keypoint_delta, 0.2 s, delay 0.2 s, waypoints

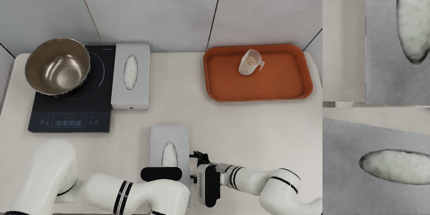R 81 818 122, -47 84 27, 1 -30 95, 59. L -3 794 -20, 0 100 -4, 100 0 -1, 60. Camera 858, -3 93 37, 100 3 0

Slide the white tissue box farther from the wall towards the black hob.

R498500500 L500506496500500499500500499
